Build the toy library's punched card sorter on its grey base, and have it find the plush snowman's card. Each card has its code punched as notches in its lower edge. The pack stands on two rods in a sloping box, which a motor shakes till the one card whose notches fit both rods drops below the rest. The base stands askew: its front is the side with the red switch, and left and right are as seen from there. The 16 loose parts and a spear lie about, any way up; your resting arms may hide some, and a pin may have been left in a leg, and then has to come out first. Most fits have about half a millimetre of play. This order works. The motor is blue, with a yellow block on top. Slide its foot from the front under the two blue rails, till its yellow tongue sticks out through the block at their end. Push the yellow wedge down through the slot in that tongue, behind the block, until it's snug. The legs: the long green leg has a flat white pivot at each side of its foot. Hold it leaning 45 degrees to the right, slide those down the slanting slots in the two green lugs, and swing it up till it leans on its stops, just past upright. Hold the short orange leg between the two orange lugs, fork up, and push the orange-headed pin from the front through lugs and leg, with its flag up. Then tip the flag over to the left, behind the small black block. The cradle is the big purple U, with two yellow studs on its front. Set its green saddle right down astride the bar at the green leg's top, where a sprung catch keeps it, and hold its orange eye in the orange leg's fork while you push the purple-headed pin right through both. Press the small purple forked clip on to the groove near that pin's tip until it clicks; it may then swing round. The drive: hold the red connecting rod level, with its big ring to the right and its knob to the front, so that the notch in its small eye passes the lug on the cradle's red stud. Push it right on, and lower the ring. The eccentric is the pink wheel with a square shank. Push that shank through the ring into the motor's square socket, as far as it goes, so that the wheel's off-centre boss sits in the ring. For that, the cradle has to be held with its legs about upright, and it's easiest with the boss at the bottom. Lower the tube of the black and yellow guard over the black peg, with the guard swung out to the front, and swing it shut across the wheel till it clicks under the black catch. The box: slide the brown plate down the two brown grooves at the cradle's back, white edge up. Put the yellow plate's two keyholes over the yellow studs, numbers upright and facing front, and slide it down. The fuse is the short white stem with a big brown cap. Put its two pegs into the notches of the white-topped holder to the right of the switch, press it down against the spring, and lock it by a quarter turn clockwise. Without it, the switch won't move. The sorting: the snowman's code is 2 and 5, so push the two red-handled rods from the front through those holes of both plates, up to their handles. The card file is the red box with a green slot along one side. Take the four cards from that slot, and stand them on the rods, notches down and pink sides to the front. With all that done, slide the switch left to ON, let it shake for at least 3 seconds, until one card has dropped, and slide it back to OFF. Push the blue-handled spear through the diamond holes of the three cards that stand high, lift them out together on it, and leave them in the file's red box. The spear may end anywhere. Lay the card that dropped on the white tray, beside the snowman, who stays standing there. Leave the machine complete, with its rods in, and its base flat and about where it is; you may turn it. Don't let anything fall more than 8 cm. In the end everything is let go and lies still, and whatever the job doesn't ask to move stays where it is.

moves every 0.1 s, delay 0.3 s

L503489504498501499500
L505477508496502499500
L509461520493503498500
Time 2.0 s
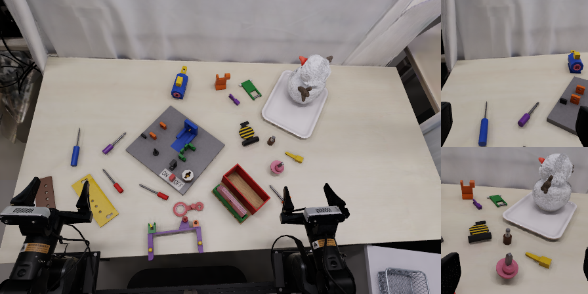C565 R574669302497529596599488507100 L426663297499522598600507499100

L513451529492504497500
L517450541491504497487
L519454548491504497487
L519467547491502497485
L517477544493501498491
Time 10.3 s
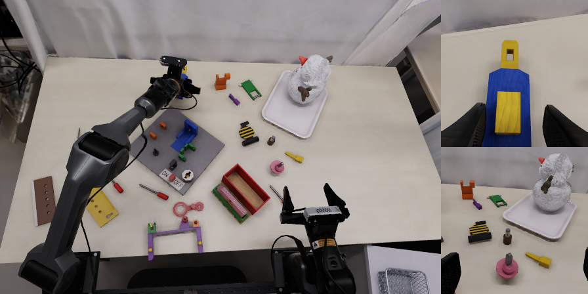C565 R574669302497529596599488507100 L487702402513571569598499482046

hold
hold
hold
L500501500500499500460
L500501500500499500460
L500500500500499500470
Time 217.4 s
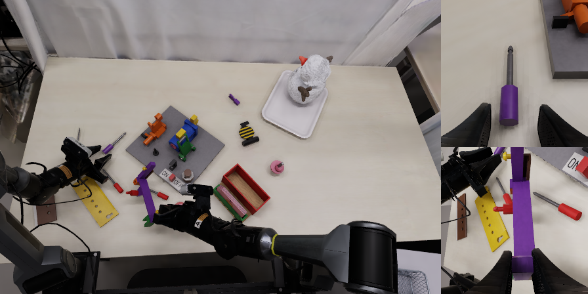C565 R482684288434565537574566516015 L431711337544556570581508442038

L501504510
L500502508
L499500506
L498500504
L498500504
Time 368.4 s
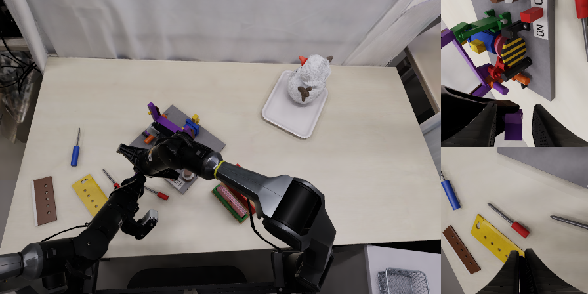C565 R463683314452587509583548474004 L465679304523557579445574462028

L500500500500500500489
L500500500500500500489
L500500500500500500489
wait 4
R500500500500500500517
R500500500500500500517
R500500500500500500512
hold
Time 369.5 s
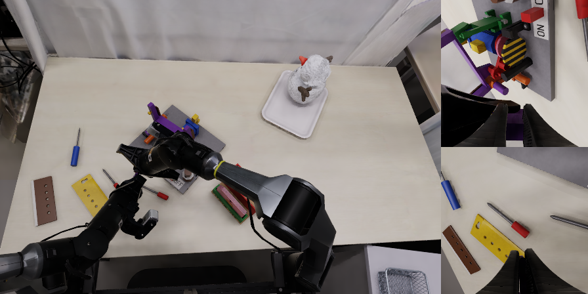C565 R463683314452587509583548473008 L466679304523557579445574462012

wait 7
R507490500
R513480499
R520470504503501501500
R525463511507501502500
R524467515508502502500
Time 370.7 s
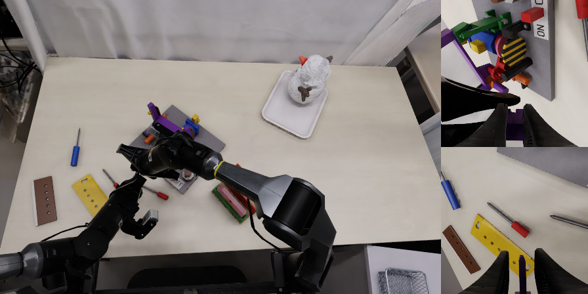C565 R464682313452587508583548474020 L466679304523557579445574462012

R524471521512502503500 L500497503499497499490
R525474525515502503500 L501495505499495498490
R522476527516502504500 L502494506499494497490
R523474529518502505507 L504491510498490495490
R525473530519502505507 L504487514498486494490
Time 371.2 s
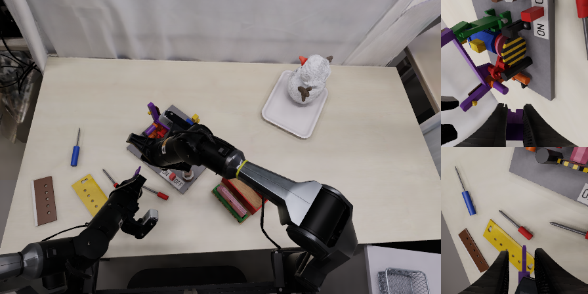C565 R472669319449584519581554478020 L466678305522558579446574461012

R523475527518502504500 L503487515498486494490
R524477529519502503511 L502486516498485493490
R527480531521502503511 L502485518497483492490
R523484527518502502505 L502487515497486493490
R524492529518502501514 L502487515497486493490
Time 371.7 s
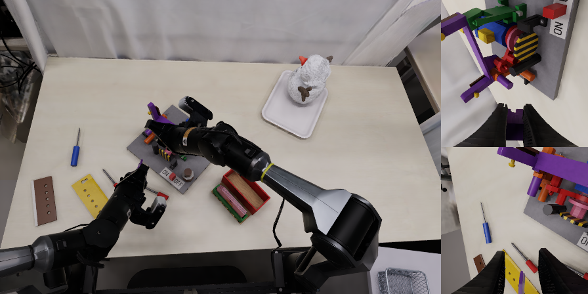C565 R481661330445574539577563489032 L468674310515559580458577451012

R525499531519502501513 L502488515496485493490
R524502530518502501507 L502489514496486493490
R526505529519500500514 L502488515496485492490
R528506528521500500514 L502488516495484491490
R525506523518500500507 L502490514496486492490
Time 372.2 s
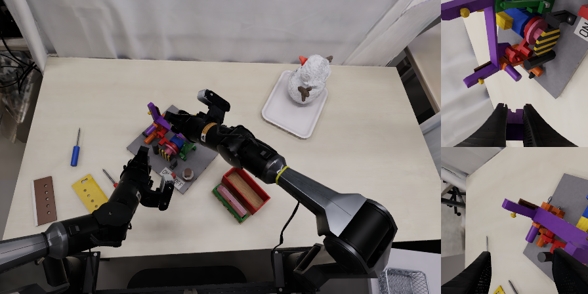C565 R491660342446561557576565502049 L470669316505561579477578441012

R528509518520498499508 L503489516495485491490
R532513515522497500507 L504488518494483490490
R523509510516497500500 L503491513496488492490
R521507502516495501500 L504492514495487491490
R522507495518494502500 L504491517494485490490
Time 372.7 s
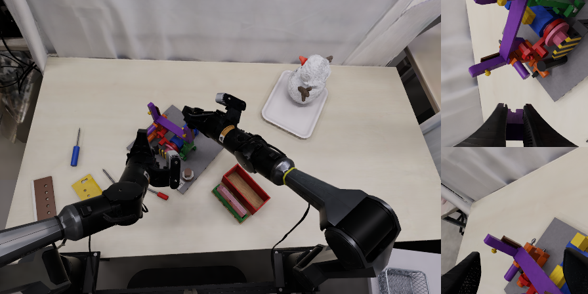C565 R504665351445543571576561522069 L472664324497566575502575434012

R523507490517493503500 L507489521492483488490
R520505487515494503500 L507490522492482486490
R511500491510496502500 L508493523491483486490
R505497496506498501500 L509494524490483486490
R502497500503499501500 L510497526490483486490
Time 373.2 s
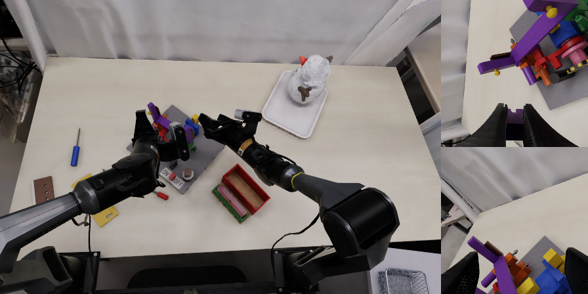C565 R512669349438528574572558538069 L474661331492572569525568431012

R502499501 L510500527489484485490
R502500501 L510507530488485485490
R502500501 L510512532487485486490
R502501501 L509518532486486487490
L508522531486487488490
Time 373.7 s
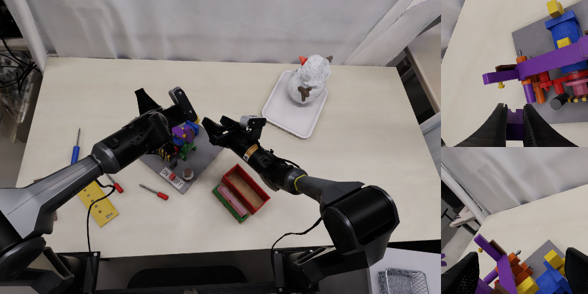C565 R512668348436523574570557543069 L478662345492584554556548433012

L506518522489491491490
L505517518491493492490
L504515516492495492490
L504514515493495493490
L503511513494496494490
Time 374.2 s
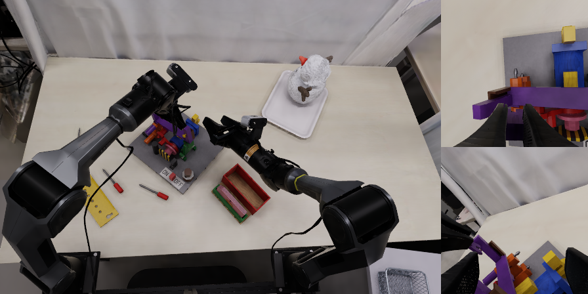C565 R513668348436523574570557543069 L479670355496592540571531437012

L503506508496497495490
L503504506497498496490
L503503506498498496490
L503503506498498496490
L502503506498498496490
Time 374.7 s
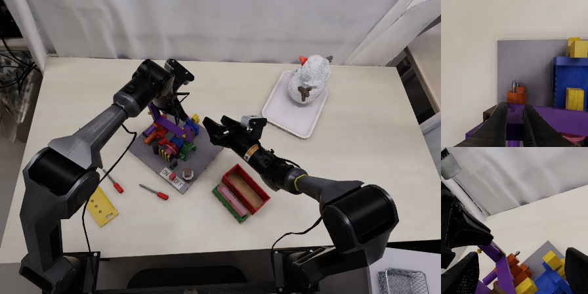C565 R513668348436523574570557543069 L480676361500595532577520440012

L502503505498499497490
L502503505498499497490
L502501504498499497490
L502499502
L503497501
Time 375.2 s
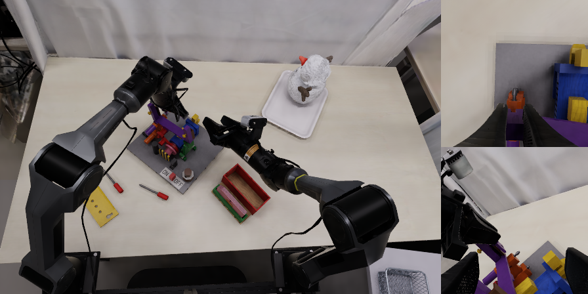C565 R513668348436523574570557543069 L480679363502596529579516441012

L503496500
L503496500
L503496499
L503496499
L502497500
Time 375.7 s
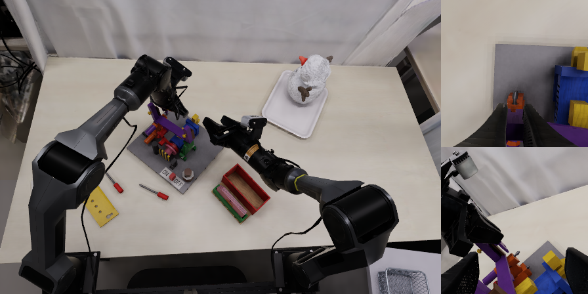C565 R513668348436523574570557543069 L480680364503596528580515442012

L501497500
L501497500
hold
hold
hold
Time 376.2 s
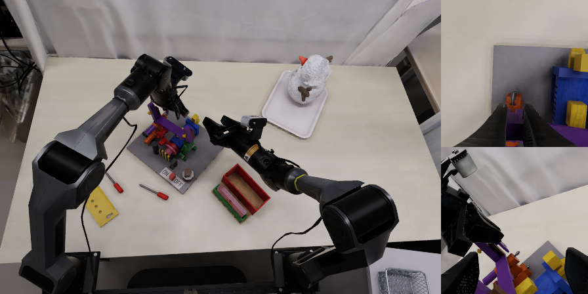C565 R513668348436523574570557543069 L480680364504596528580514442012

hold
L500503501
L499507502
L499507502501500499490
L499509502
L499510502
L500507502
L499508502501500498490
L499509502
L499508502
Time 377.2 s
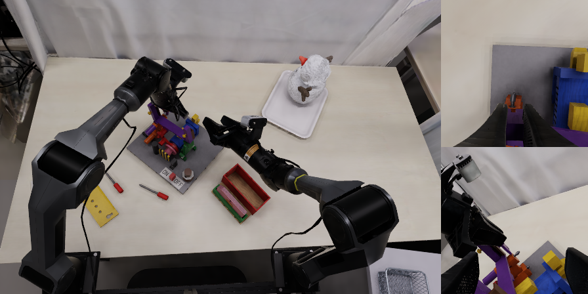C565 R513668348436523574570557543069 L480682364505596528580513442012

L499505502
L500503502
L500502502
L500502501
L499502501
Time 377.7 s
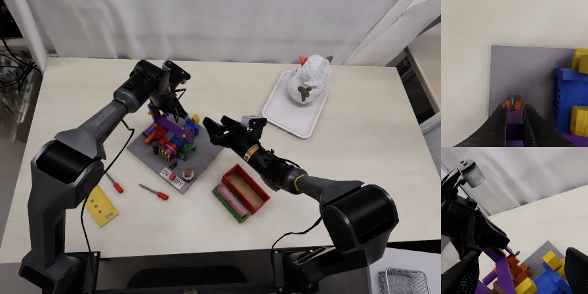C565 R513668348436523574570557543069 L480684364506596529580513442012

L500502501
hold
hold
hold
hold
L500501499
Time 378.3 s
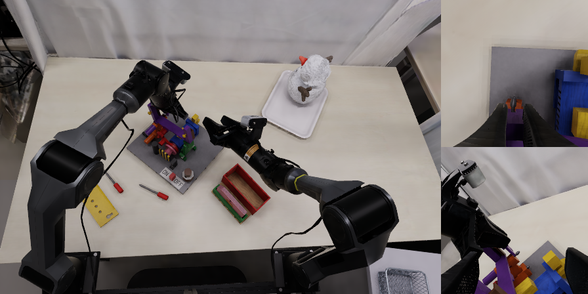C565 R513668348436523574570557543069 L480685365506596529580513442012

L501501498
L501501498
hold
L502499499
L502498500
L502498500
L501498500
L501498500
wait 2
L500500501
L500503501
L499503501
L499504501
L498506501
L498507500
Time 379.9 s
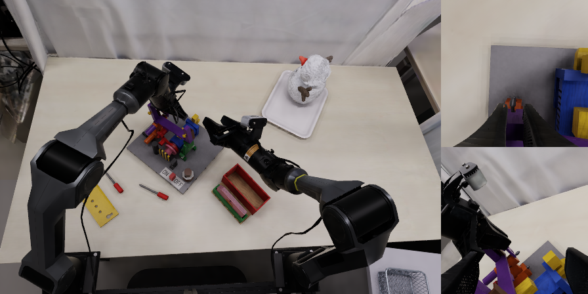C565 R513668348436523574570557543069 L480685365506595529580513442012

L498508501
L498509501
L497509501
L497511500
L497512500
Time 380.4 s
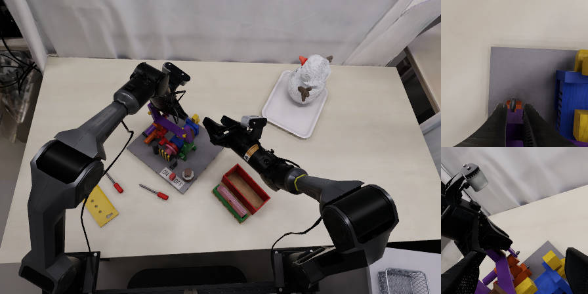C565 R513668348436523574570557543069 L480686365507595530580513442012

L497512501
L497512500
L496514500
L497513500
L497513500
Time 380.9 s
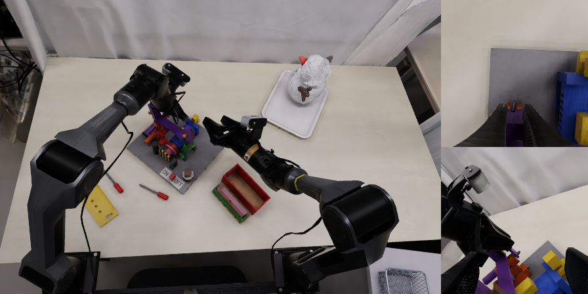C565 R513668348436523574570557543069 L480687365507595531580513442012

L497513500
L497513500
L497513500
L497512500
L498512500
L498512499
L498512499
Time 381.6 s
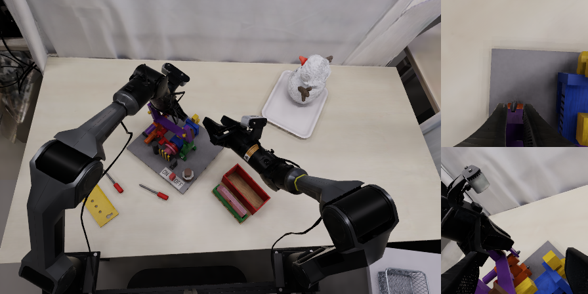C565 R513668348436523574570557543069 L480687365507595531580513442012

L498511499
L498511499
L498511499
L497511500
L498511499
L498511499
L498511499
L498508499
L499505498
L500502498
L500499498
L500496498
L500493498
L501491497
L501488497
L501488498
L501489498
L502490498
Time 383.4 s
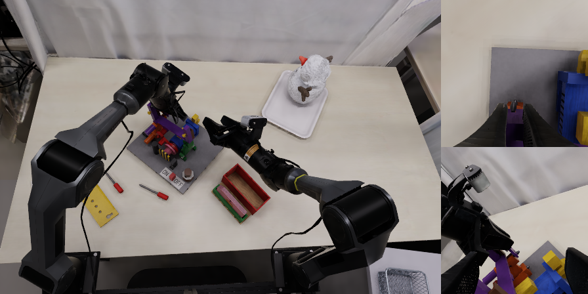C565 R513668348436523574570557543069 L479687365506595529580513442012

L502491498
L502491498
L502491498
L501492499
L501493500
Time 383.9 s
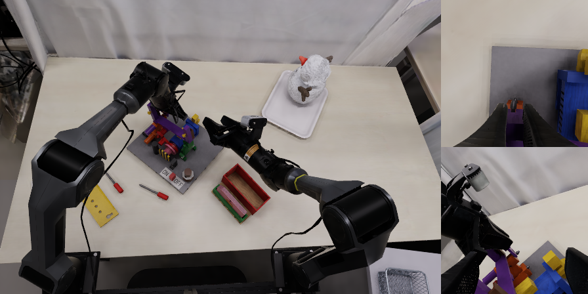C565 R513668348436523574570557543069 L479686365506596529580513442012

L501494500
L500495500
L500497500
hold
hold
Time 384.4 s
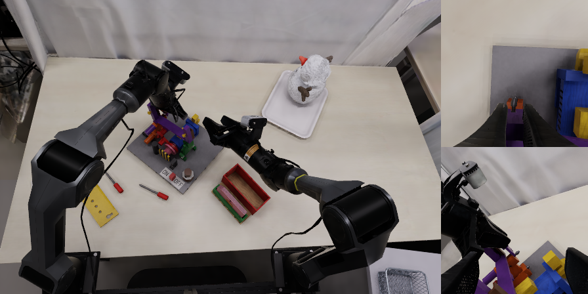C565 R513668348436523574570557543069 L479684365506596529580513442012

hold
L500501499
L500502499
L499503499
L499505499
L499506500
L499506501
L499506502
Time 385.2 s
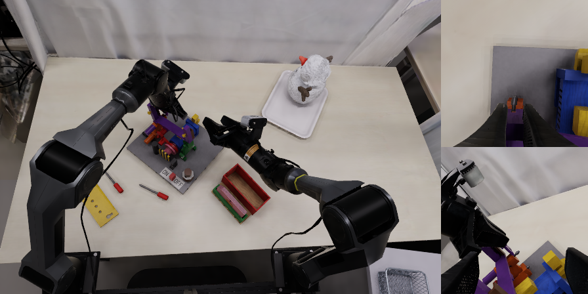C565 R513668348436523574570557543069 L479684364506596529580513442012

L499507501
L499506501
L499506501
L500505500
L500504500
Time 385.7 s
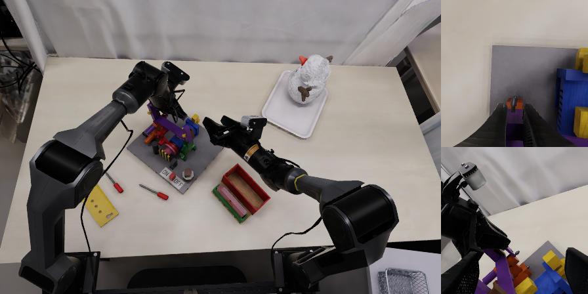C565 R513668348436523574570557543069 L479685365506595529580513442012

L500504500
L500504500
L500504500
L500503500
L500502500
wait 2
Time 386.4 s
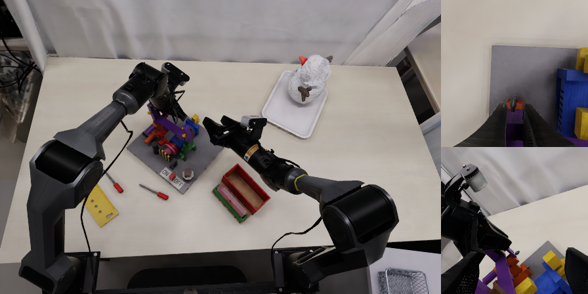C565 R513668348436523574570557543069 L479686365506595529580513442012

L499502501
L499503501
L499504501
L498504501501500500490
L498504501
L498503501
L498503500
L498504500
L497505500
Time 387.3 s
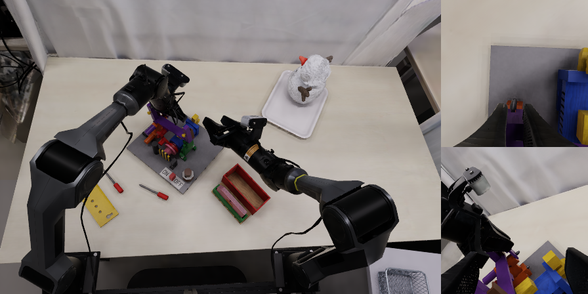C565 R513668348436523574570557543069 L479687365506595530580513442012

L497506500499499501490
L497506500
L497507500
L497508499
L497509499
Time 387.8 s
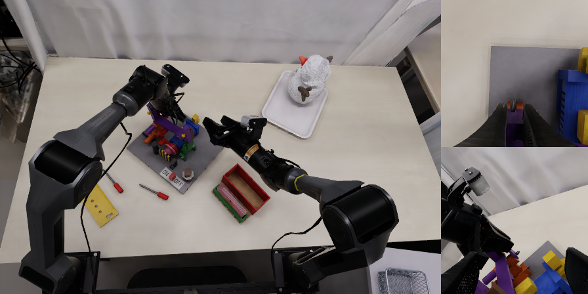C565 R513668348436523574570557543069 L479688365507595531580513441012

L496511499
L496512499498499501490
L497511499
L497511499497499501490
L497511499497499501490
L497511499
L497511499
L497510499
L497510499
L497509498
L497509499
L497509499
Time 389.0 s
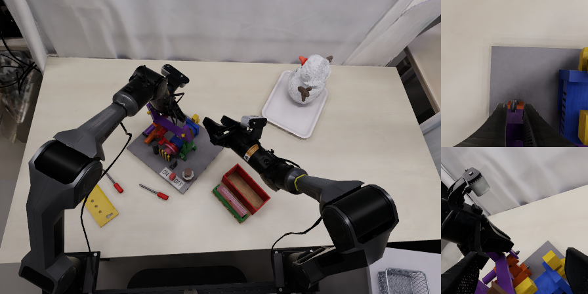C565 R513668348436523574570557543069 L479688365507595531580513441012

L497509499
L497509499
L497509498
L497509499
L497509499
L497509498
L499507498
L500505499499500500490
L501503499
L502501499500501500490
L503501499502501502490
L503502498504500505490
L503502497506500507490
L504501497507500508490
L503500498505500505490
L500498499503500503490
L499499499
L499499499
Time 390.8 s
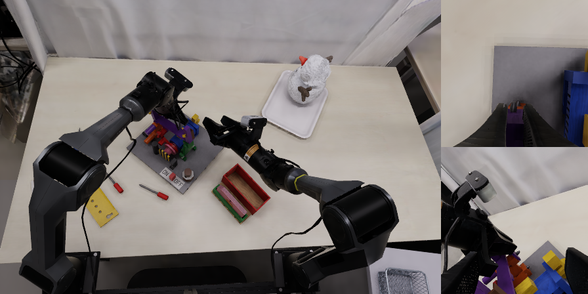C565 R513668348436523574570557543069 L480689365499593536579523443012

L499500499
L499501499
L499502499
L499502498
L499503498
